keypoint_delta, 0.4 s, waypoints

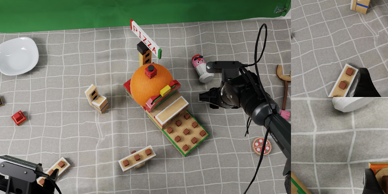R 211 887 356, 1 97 25, 100 -1 1, 30. L -218 756 133, 19 71 68, 96 1 -28, 34. Camera 929, 0 92 38, 100 0 0

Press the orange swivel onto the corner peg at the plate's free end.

R438466418487499477454500510 L500500500495500502504500499
